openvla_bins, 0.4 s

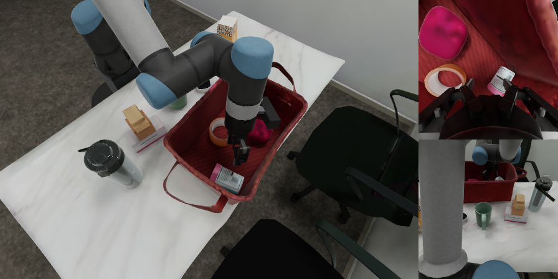R 72 35 553, -2 67 74, 14 74 -66, 73. Camera 603, -1 -45 -89

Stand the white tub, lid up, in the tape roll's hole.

125 145 121 108 165 170 218
